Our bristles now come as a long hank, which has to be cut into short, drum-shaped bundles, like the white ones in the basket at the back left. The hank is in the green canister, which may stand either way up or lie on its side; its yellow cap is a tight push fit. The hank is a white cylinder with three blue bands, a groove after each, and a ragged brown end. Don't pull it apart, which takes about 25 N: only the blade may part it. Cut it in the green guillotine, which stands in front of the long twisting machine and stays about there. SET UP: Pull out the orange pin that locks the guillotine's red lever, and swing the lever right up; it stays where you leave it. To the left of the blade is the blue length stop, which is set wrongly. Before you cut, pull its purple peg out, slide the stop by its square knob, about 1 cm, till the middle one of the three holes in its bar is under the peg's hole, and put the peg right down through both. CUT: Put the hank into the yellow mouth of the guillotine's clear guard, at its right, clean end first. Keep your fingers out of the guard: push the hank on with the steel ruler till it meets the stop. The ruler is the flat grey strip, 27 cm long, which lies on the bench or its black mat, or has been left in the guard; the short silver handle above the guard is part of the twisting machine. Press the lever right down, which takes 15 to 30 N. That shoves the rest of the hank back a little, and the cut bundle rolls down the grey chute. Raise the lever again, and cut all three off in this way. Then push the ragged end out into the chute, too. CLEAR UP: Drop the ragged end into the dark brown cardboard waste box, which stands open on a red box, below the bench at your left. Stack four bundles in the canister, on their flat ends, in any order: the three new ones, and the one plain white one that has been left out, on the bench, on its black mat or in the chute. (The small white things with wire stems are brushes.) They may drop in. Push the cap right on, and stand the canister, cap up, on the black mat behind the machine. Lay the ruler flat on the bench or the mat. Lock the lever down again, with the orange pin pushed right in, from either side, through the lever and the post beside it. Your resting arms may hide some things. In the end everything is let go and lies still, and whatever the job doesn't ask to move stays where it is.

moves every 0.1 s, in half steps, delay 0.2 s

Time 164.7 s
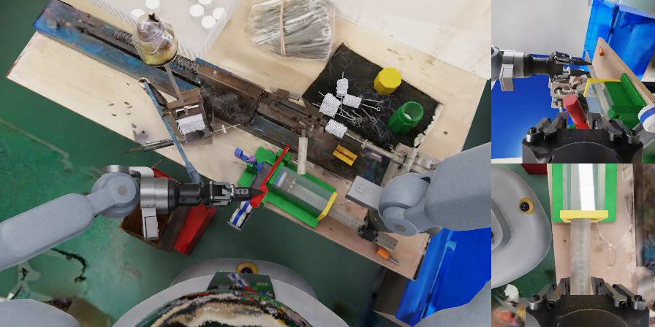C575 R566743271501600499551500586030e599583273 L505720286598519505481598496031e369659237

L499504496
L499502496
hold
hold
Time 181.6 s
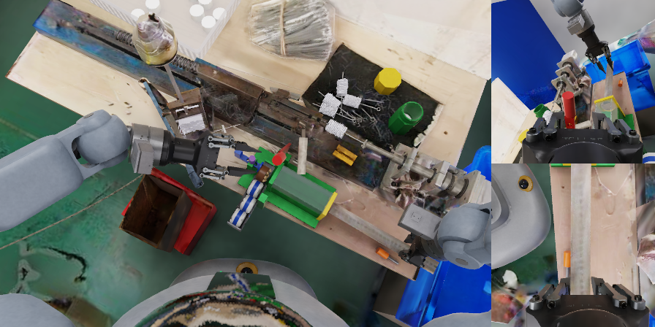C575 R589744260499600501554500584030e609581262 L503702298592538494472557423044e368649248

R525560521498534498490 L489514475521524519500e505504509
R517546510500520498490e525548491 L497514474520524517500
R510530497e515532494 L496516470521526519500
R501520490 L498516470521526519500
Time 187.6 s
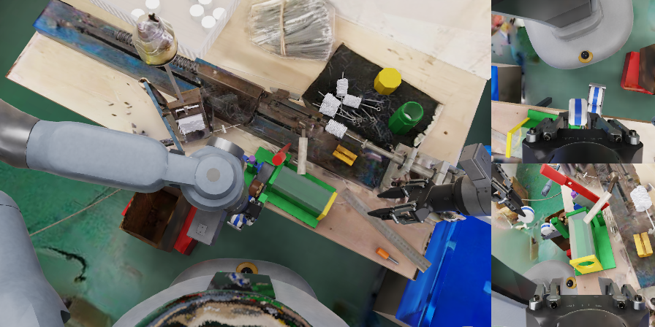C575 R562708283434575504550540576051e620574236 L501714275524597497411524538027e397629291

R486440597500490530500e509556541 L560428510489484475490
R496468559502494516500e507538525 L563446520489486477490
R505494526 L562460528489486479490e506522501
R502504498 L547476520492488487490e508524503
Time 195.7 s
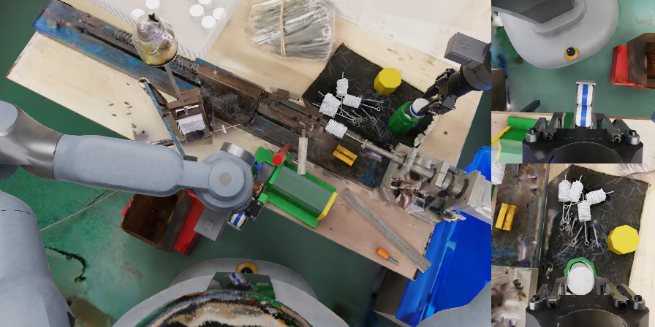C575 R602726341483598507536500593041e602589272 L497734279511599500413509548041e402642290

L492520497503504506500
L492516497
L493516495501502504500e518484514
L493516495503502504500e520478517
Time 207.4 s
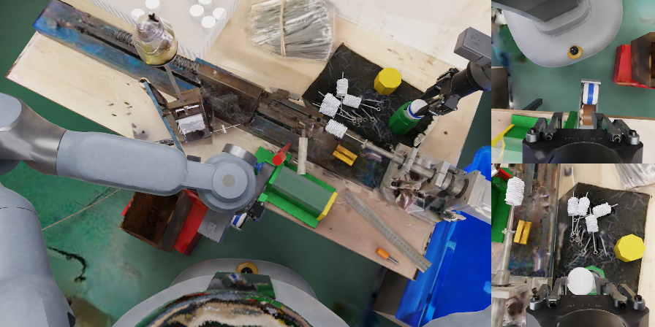C575 R598721338476597507539503592040e610588264 L498734279512599501413510548041e404640292

R509518507501496494490 L483522494501504508500e516482514
R507514505 L486514500503504506500
R504512503499498496490 L490514499
R506512503 L490512497503502504500
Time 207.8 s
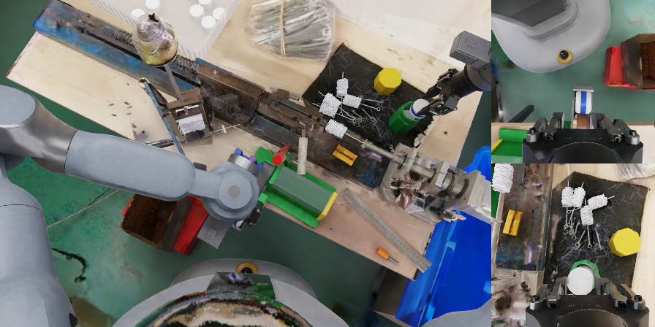C575 R600724339480598507538501593040e609590267 L496738278507600503414504551041e407639294

R504512503499498496490 L489514495501502506500e516484512
R506514503 L489514495501504506500e518480514
R503510504499498496490 L490508503
R500506500 L494504503
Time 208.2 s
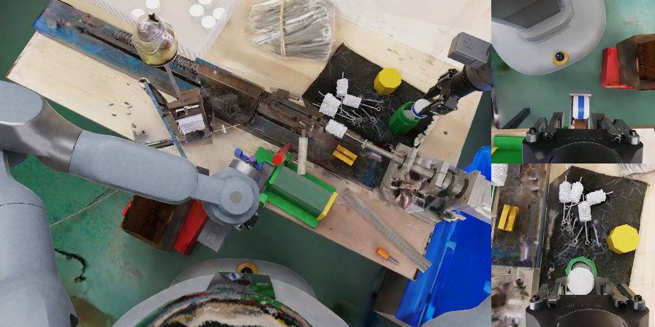C575 R602726340482598507537500593040e608591268 L494740277504600504415502553041e409638295

R496504501
R498504498
hold
R498502498
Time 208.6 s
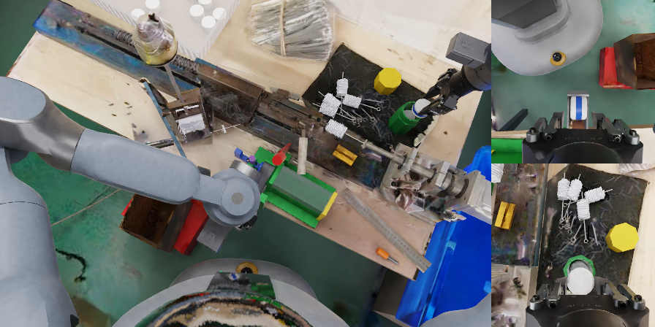C575 R602726341483598507537500593040e607592269 L494741278504600504415501553041e410638295

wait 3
R488510504 L498520500
R479518509 L498538502
R483522508 L498538498
R495518505 L498526498
R502518502 L500512498500498500474
R499516504 L497506496500498500474
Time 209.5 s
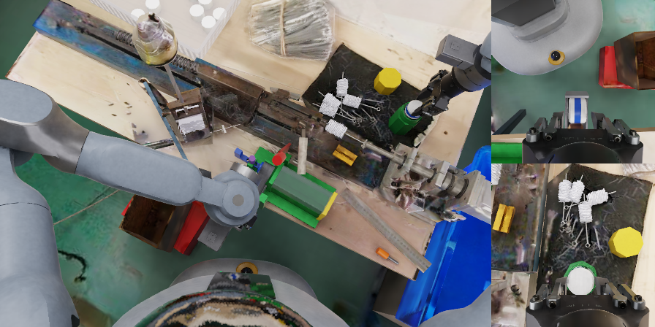C575 R600730341484598506536500593040e606594271 L494747279504600505415501553041e410639295

R498510502500500502517 L499502496500500500481e505492505
R498502502502500502517 L500500498500500500490e505492505
R500498502502500500513 L500500498498500500490
L499502496498500500490
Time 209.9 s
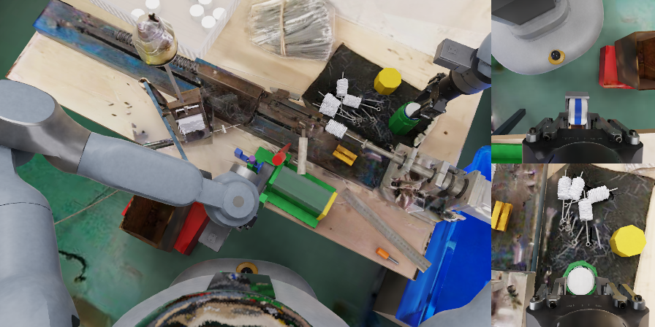C575 R600733342483598507536500593052e606596272 L494747278504600505415501552027e411639295

L500502498
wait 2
R500480500
R500460500
R484432484498504516500 L500456498
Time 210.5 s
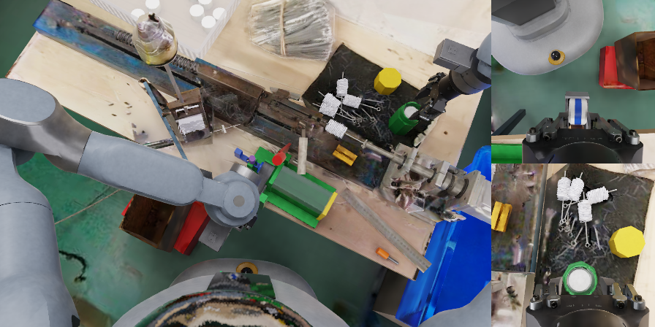C575 R600732341484598507536500593055e607594270 L494747278504600504415501552027e411638296

R467418462496508531500 L500410498
R460434455496508533500 L510400497497496492490
R452454454495506527500e541494444 L522416501494490487490
R451466452495506525500e536500449 L520428499492488485490
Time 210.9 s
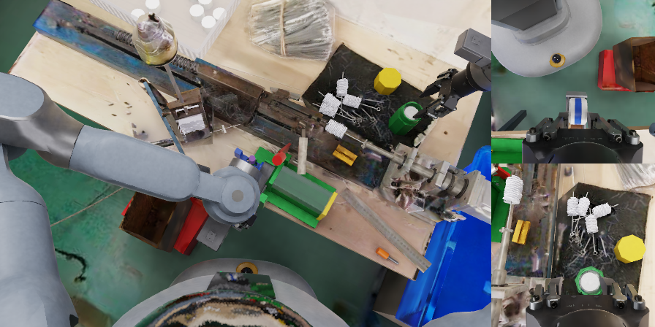C575 R595718336468595506540507592055e612589262 L494735278505600503414503551027e408633296

R450466454495506525500 L525426503494488485490
R447468452493506525500 L522426501494488485490e468462490
R449472448491506523500 L525426503494488483490
R451474448491506523500 L525430505494488485490
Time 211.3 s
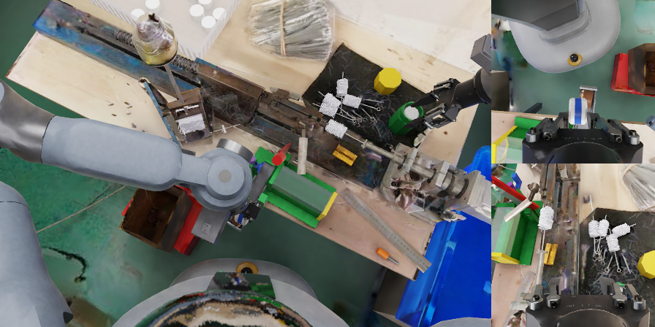C575 R585711326453588504542518589055e619589252 L498721277515599497411515542027e402627294

R449472448493506525500 L529434504492488485490
R451474446493508525500e529516448 L531436506492488483490
R469484466494504515500 L517460508497492490490
R466482468494504515500 L521466509499492490490
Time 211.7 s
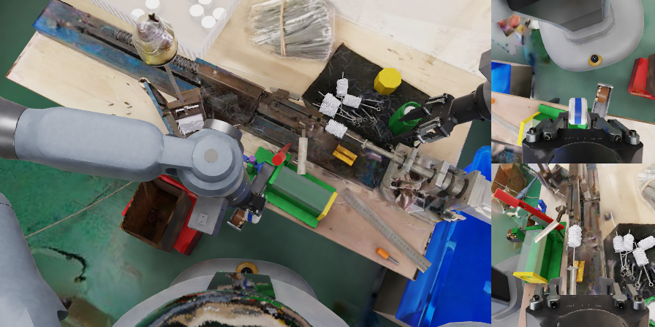C575 R576706316439579502542530586055e623590244 L503708277526596492409527532027e397623292

R455474462494504519500 L533460508496490484490
R449472446493506523500 L542452515493488481490
R467484466494504515500 L524472511496492488490
R467484466494502515500 L528478516498492488490
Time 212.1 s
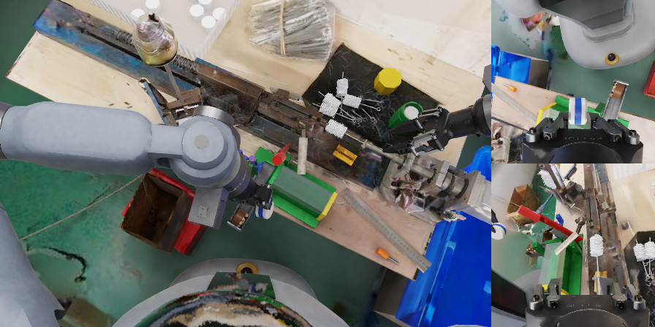C575 R568702308430571501541539583055e627592237 L509701278536593490411537526027e394622290

R458476457494502519500 L543474517496490484490
R451474446493502523500 L553470521493488481490e502528498
R467484466494500515500 L532482514496492488490e502524498
R488494487e504512487 L539488517496492486490
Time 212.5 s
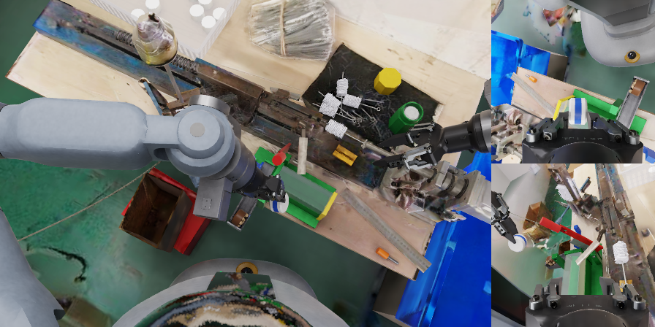C575 R561698300422562500537547580055e629595231 L516696281546589491414547519027e393624289

Re503508492 L558486525495490480490
L562488528495488480490
L562492528495488480490
L566494530495488480490e521546503
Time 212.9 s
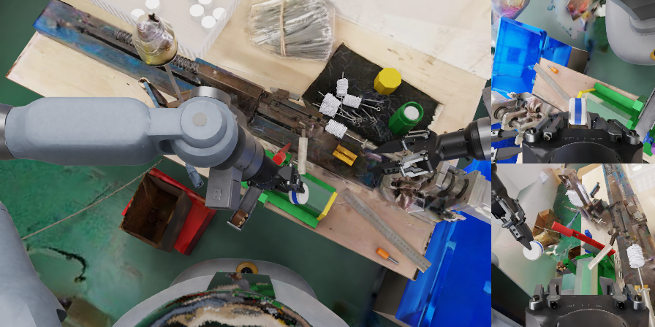C575 R559697299420560499536549580055e630596228 L525694284556582491418557512027e395630289

L566496530495488480490e522550501
L568498529493488481490
L563502532494488483490
L557504531494490485490
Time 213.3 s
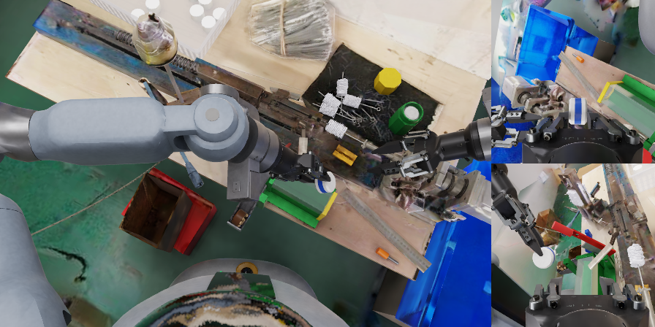C575 R559697299420560499536549580055e630596228 L539694289568573493427568503027e399637290

L535502520497494490490
L524510517496494499490
L522514517494494501490
L522516515494496501490e525524503
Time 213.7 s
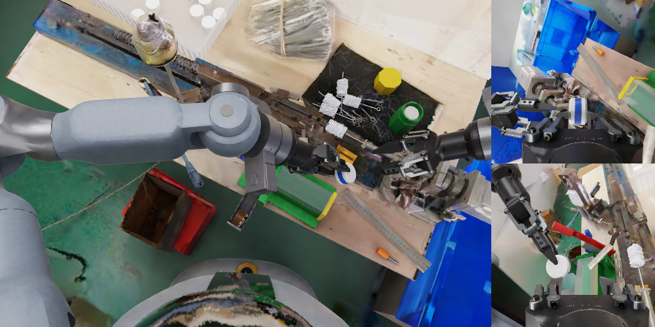C575 R559697299420560499535549580055e630597228 L546696294573569495431572497027e403642291

L516514514496496501490e518522500
L515510510496496501490
L513506510
L511506509496498501490
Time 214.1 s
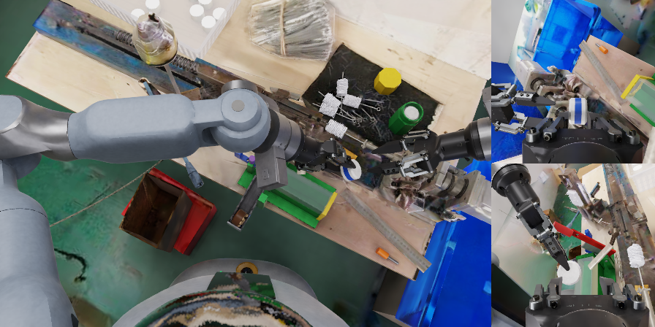C575 R559697299420560499535549580055e630597228 L550699296572569494431572492027e407645291

L511506507
L511506507498498500490
L511504507
L507502505
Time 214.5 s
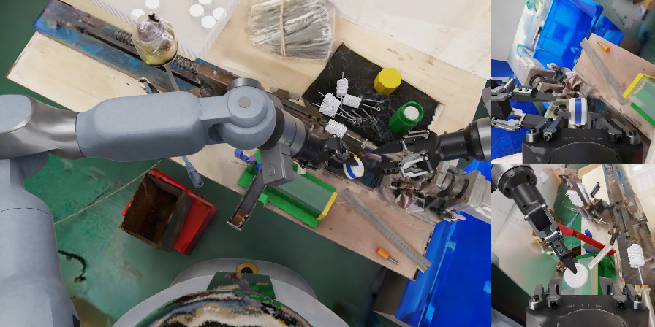C575 R559697299420560499535549580055e630597228 L552701297572569494430571490027e409646292

L504500501
hold
hold
hold
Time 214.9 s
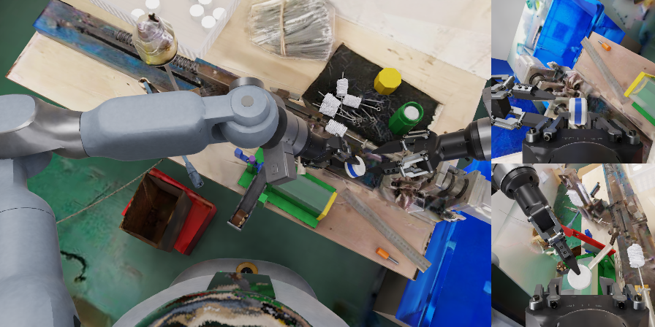C575 R559697299420560499535549580055e630597229 L552701298572569494431571490027e410647292

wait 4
R484512498
R467526494502502500500
R464524491
R475512491
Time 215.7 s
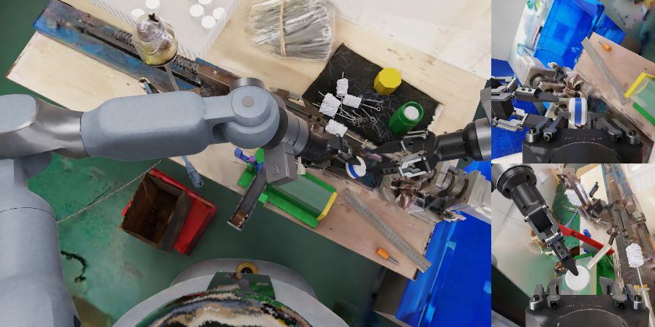C575 R557700299421561500537548580055e630597229 L553701298572569494431571490027e410647292

R488504498500500502475
R494500499500500502475
R496500501500500500482
R496498501500498500490
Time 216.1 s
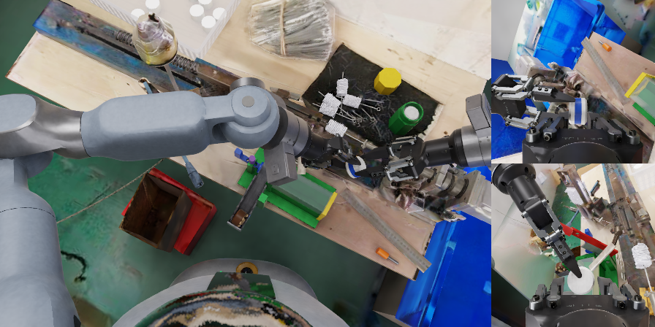C575 R555701298420560500537548580041e630597230 L553701298572569494431571490027e410647292

R496498501500498500490
R496498501500500500490
L500500500498500498516
L500500500498500498516
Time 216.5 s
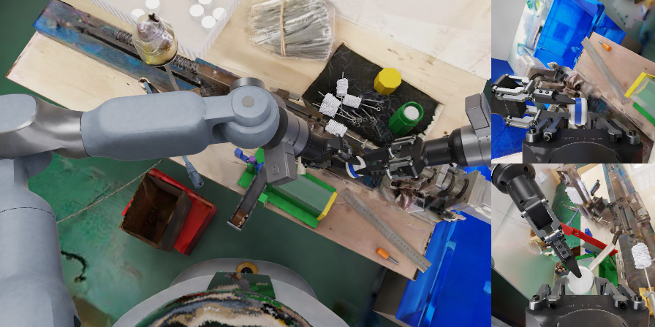C575 R555702298420560500536548580041e630597231 L553701298572569494431571490027e410647292

L500500500500500500513
L496502501
hold
hold
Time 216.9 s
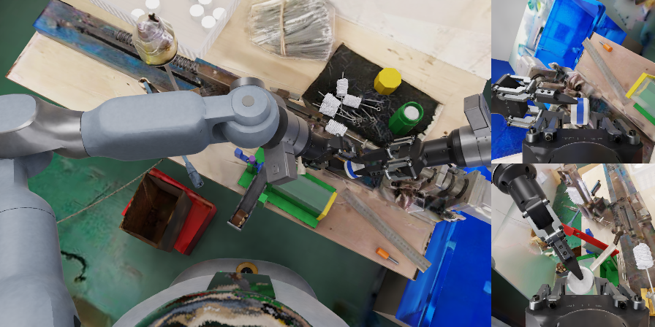C575 R554701297420560500536548580041e630597231 L553701298572569494431571490041e409646292

hold
L478478503
L456458504
L459454507
R525500519501498492490 L458474485503508508500
R546498540504498485490 L449490468506516515500
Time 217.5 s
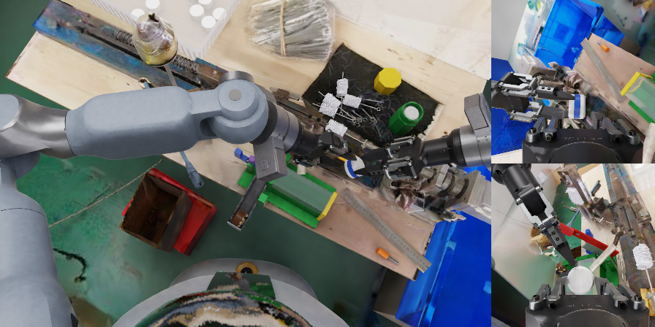C575 R554701298420560500536548580041e630597231 L546695299572569494431571489041e405643291

R558496555508498481490 L445492467508518517500e481480496
R557496553506496481490 L443500463509516519500e483486496
R557496553505496479490 L445504463509516519500
R558496555505496479490 L445506463509516519500
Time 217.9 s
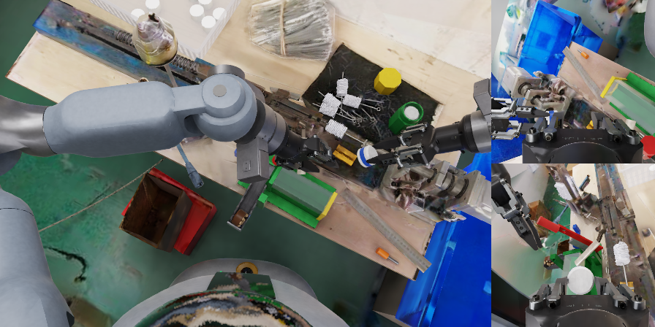C575 R564701306427568500540542582041e628594235 L535694293562578490422562500041e401639291

R555494553505496479490 L445522469509516519500
R558494555505494479490 L446536471509516521500
R555494553505494479490 L446542473509516521500
R553504551505494479490e482494535 L451546478511516519500e500506498
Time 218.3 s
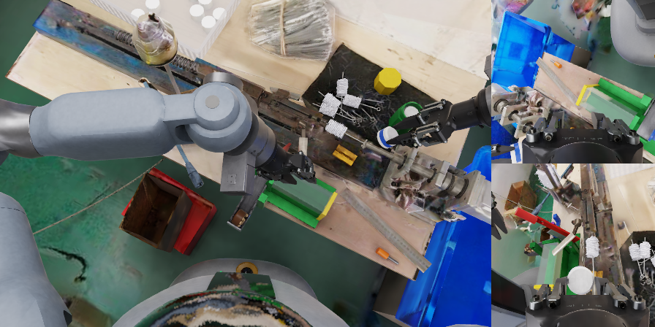C575 R575700316438578500542533584041e625590241 L524698287549587489414550512041e399636290

R550514544503494479490e484500534 L453554482511516519500e502512498
R548516544503494479490 L453560480509516519500
R530508528502496488490 L474536485506510511500
R525518525504496487490 L476536485506510511500
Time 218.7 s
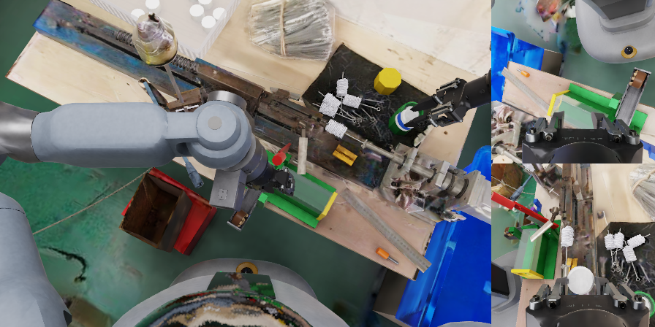C575 R585702325450586501543524587041e621588248 L514708284536593492410537525041e399636290

R532536526504494483490 L466550486508514515500
R536542532505492479490 L457564481509516519500
R525526521502496486490 L472542486506512511500
R523532519502496486490 L474540485506512511500e513490510
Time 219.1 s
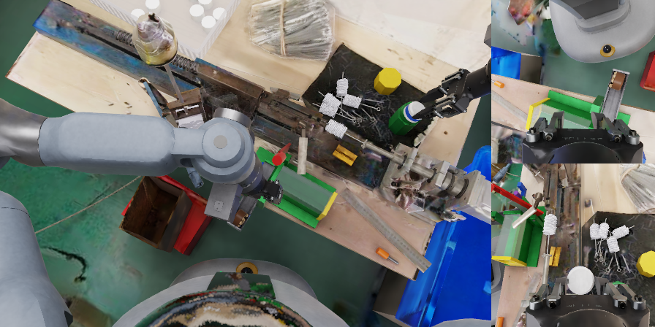C575 R591707331459591502542516589041e618588253 L508717282526597495410526534041e400637291

R529550522506494481490 L464552489508514515500e518490514
R529558522506492481490 L460558487508514517500
R520540512502494488490 L473540491506510513500
R518534512502496488490 L479534491506508511500
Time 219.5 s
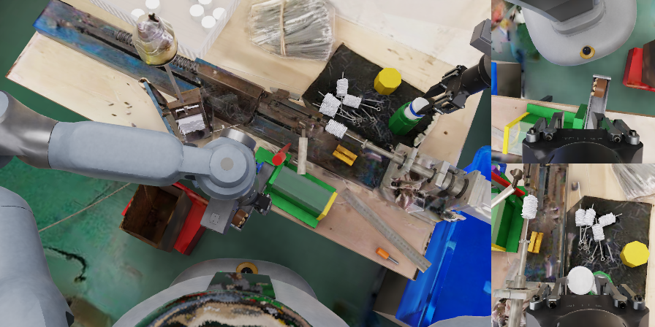C575 R596715336469595504540509591041e615590258 L502727280516599499411515543041e403637292

R518532514502496488490 L479532493505508509500
R513532510501496490490 L478532489503508510500e518486512
R513526508501498492490 L483526494503508508500e520480515
R511522507501498494490 L486520502505506505500
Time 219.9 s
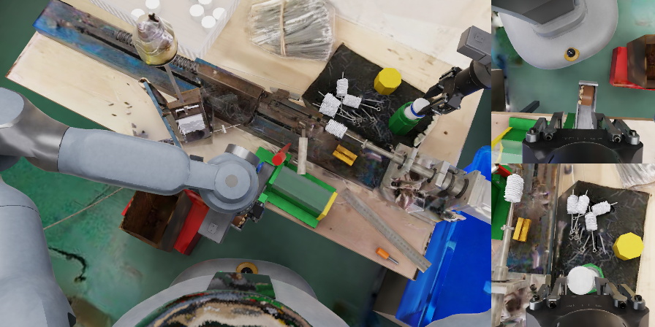C575 R599720338476597505538504592041e613592262 L497733278509600501413508548041e405638293

R509518505501498494490 L488516502503504506500
R507516505501498494490 L492514497
R504514503 L492514497503502504500e515486510
R504514503499496496490 L489514495503502504500e518482512
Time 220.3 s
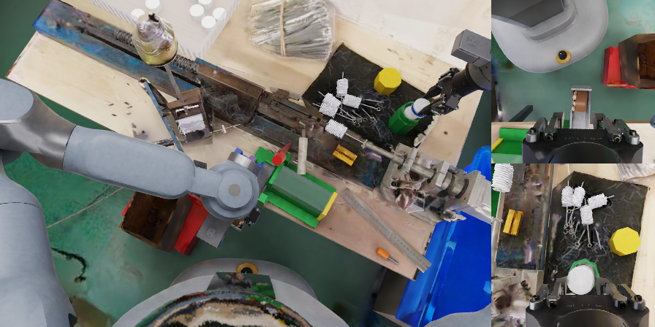C575 R601723340480598507538501593041e612593264 L495736278506600503414504551041e408636295

R507514505501496494490 L492510499503504504500
R505512505 L494510499
R502508498 L498506500
R500506498 Le509492505
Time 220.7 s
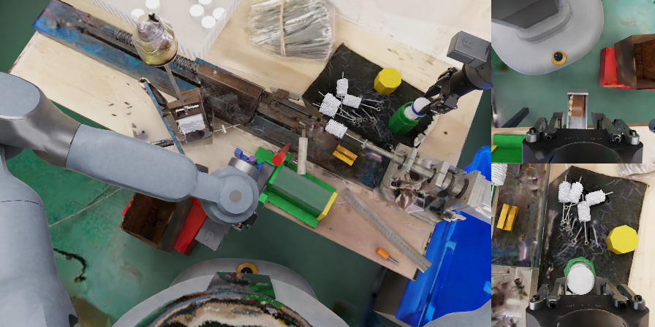C575 R602725341483598507537500593041e611594266 L494738278504600504415502552041e409634296

R500502500 Le509492505
hold
hold
hold
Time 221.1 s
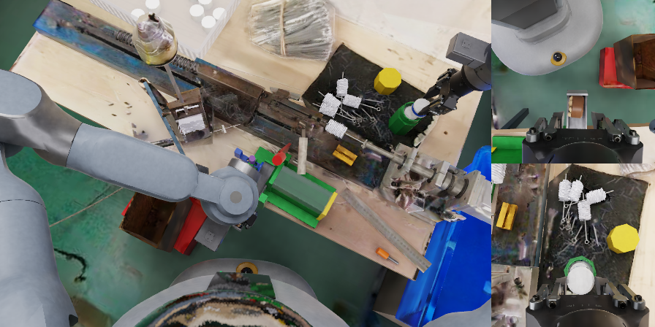C575 R602726340483598507536500593041e610594266 L493738278504600504415502553041e410633297

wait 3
R493510505 L502516500
R485518508 L502532500
R487522506 L499542496
R494520503 L499544496
R500518502 L502534498
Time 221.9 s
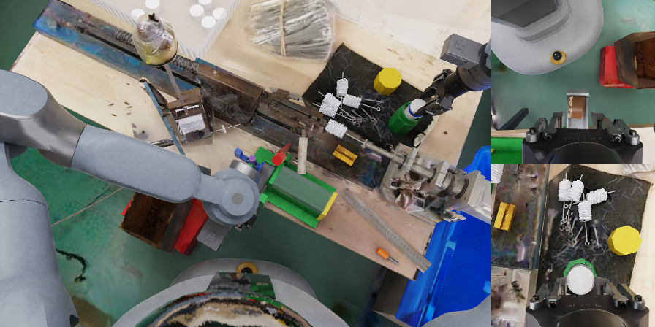C575 R600729341483598506536500593041e610596268 L494743278504600504415501553041e411635297

R498516502 L500524498
R496510503500500500516 L500512498500500502473
R496504501500502500516 L499506496500500502473
R496500501500502502513 L500502498500500500480
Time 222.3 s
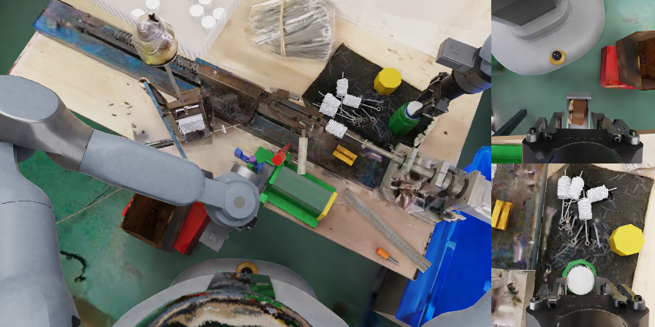C575 R601732341484598506536500593042e609597269 L494748278504600504415501553035e412638296

R498500498500500502505 L498502498500500500490
L498502498500500500490
L498502498500500500490
hold
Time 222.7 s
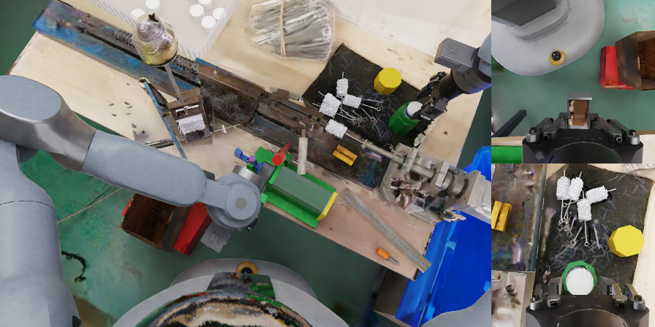C575 R600732342483598507536500593055e609597269 L494748278504600504415501553026e413637297

R500470498 L495456493
R500440500 L490410485
R494442531506510499514 L496430484
R487464554510520499514 L503474496
R482486563506524499515
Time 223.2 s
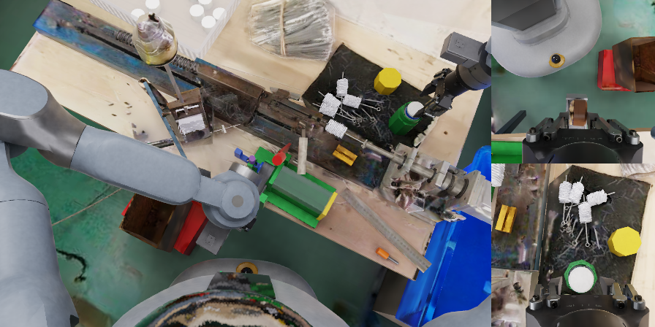C575 R600724343484598508539499592059e609595268 L493738276504600504415501553026e411634297

R481494573502524500508 Le507482507
R490498562502518498505 Le509478509
R493514555502522500505
R493528557503528504500e482548529
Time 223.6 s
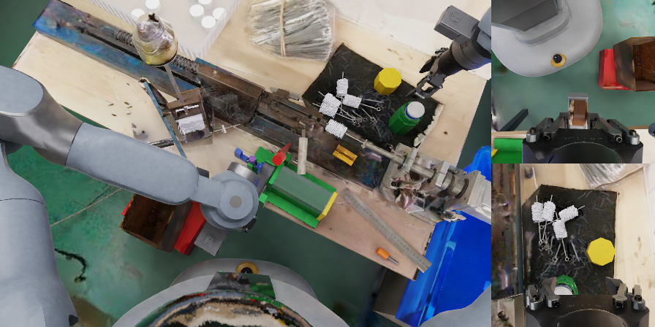C575 R597723355486598513553497584074e606597272 L493737276504600505415501552026e411631297

R498550543503528506500e489560522
R504556530505524505500
R506550513503518504500 Le511482507
R503540510503512504500 Le511480507
